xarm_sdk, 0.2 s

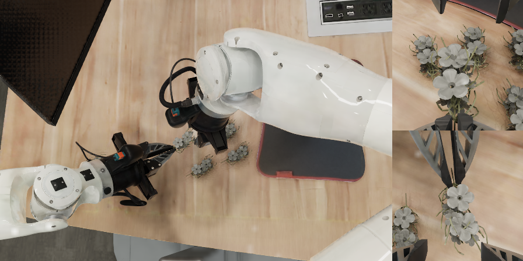R 298 -85 114, -15 40 -91, 94 35 0, 33. L 269 -15 69, 40 -66 -64, -85 -53 0, 4. Camera 120 -205 842, 24 16 -96, -1 -99 -17
right.set_servo_cartesian([297.8, -85.4, 114.5, -179.8, -25.1, 110.7])
right.set_gripper_position(357)
left.set_servo_cartesian([269.4, -15.1, 69.5, 180.0, -50.4, -58.3])
left.set_gripper_position(38)

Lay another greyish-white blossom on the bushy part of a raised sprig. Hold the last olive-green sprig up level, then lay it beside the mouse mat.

right.set_servo_cartesian([303.9, -96.1, 115.5, -180.1, -25.0, 110.5])
right.set_gripper_position(366)
left.set_servo_cartesian([268.3, -17.3, 58.1, 179.7, -50.4, -58.3])
left.set_gripper_position(0)
